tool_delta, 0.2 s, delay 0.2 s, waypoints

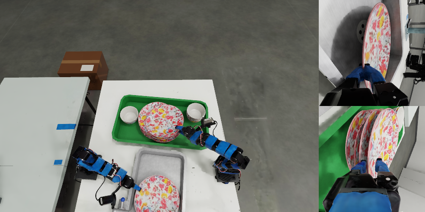R 94 806 360, -61 59 53, -46 -81 37, 23. L -100 865 95, 74 57 -37, 47 -82 -31, 3. Camera 934, -1 85 53, 100 1 0

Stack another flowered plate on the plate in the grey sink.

R501505504499500500477 L499492503517499500527
